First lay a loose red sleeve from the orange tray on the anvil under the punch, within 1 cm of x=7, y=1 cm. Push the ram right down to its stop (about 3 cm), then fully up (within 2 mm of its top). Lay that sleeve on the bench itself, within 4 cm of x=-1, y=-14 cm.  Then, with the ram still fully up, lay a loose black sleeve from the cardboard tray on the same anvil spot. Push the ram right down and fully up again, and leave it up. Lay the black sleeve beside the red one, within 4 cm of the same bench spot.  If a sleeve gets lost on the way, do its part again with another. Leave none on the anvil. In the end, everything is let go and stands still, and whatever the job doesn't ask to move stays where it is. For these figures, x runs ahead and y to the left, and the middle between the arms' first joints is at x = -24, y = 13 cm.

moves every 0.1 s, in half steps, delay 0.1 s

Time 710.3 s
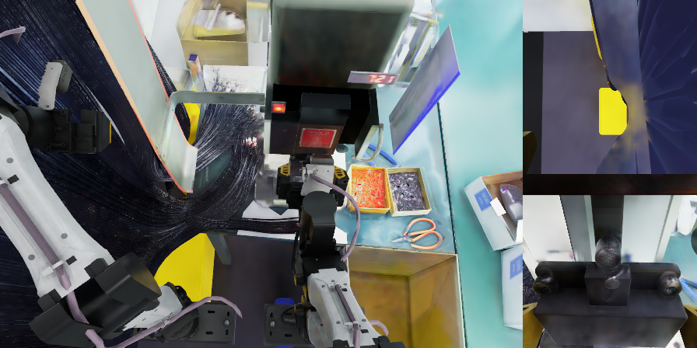C566 R526678335505531595600501495086 L422630328501588547600501496094

R500510497497498498495
R498510499497498498495
R498528493490498497495
R500546487482498496505
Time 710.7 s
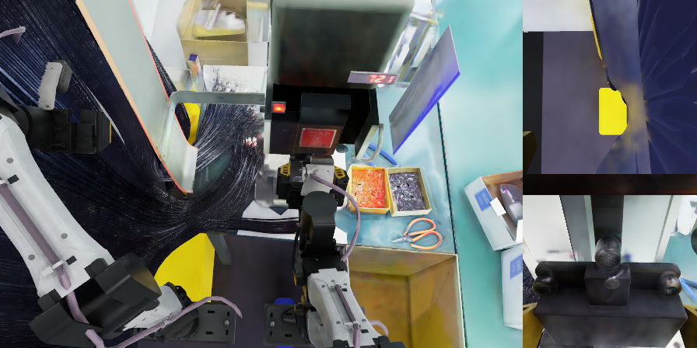C566 R526678335505531595600501495086 L422630328501588547600501496094

R499564482477498497500
R500580474470498496500
R501588470467498497500
R502598466463498496500
R501602463463498496500
R501606460461498495500
R501608460460498496500
R502606458460498496500
R502606458461498495500
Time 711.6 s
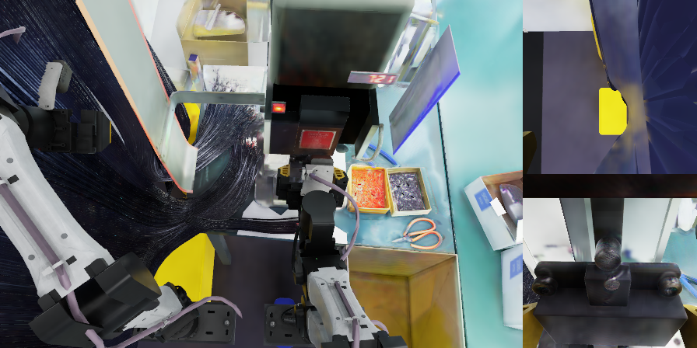C566 R526679335505533594600500495086 L422630328501588547600501496094

R504604457461498495500
R504606457461498495500
R502604456461498495500
R503606454461498495500
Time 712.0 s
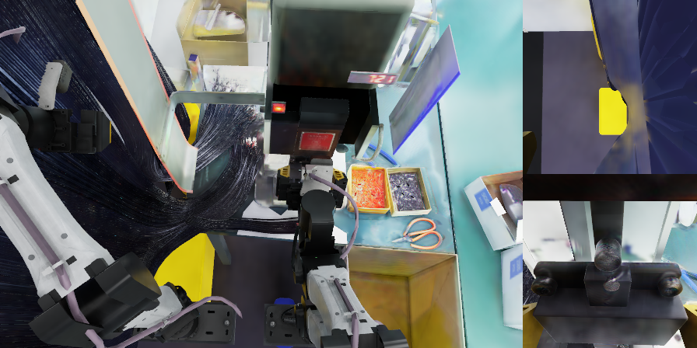C566 R526681335505535594600500495086 L422630328501588547600501496094

R503606454461498495500
R503608451458498495500
R503608451458498495500
R504610447457498494500
